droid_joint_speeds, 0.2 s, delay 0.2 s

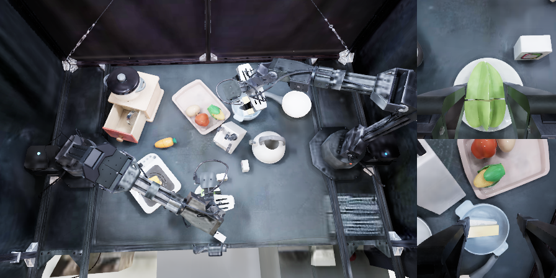R joints -27 -5 20 6 50 -51, 163 -92 160, 11 38 -92, 91 33 25, 59. L joints -28 42 -20 24 87 -130, -140 22 27, 51 8 -86, 11 -99 -2, 37. Camera -275 18 974, 34 -1 -94, -3 -100 0

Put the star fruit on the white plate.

[0.00, 0.00, 0.00, 0.00, 0.00, 0.00, 0.07, 0.00, 0.00, 0.00, 0.00, 0.00, 0.00, 0.13]
